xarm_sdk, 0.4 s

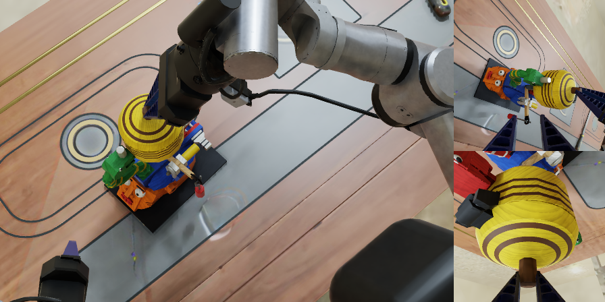R 527 27 291, 28 39 -88, -79 61 2, 16. L 396 247 365, 69 -34 -63, 38 -58 72, 24. Camera 142 183 1201, 26 -21 -94, -63 -78 0
right.set_servo_cartesian([526.8, 27.4, 290.8, 178.5, 28.4, -128.5])
right.set_gripper_position(130)
left.set_servo_cartesian([395.6, 247.0, 365.1, 131.3, -16.0, 50.3])
left.set_gripper_position(195)

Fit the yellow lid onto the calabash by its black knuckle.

right.set_servo_cartesian([525.2, 29.8, 289.0, 179.1, 27.9, -128.2])
right.set_gripper_position(254)
left.set_servo_cartesian([395.7, 246.7, 365.0, 131.3, -16.0, 50.3])
left.set_gripper_position(186)
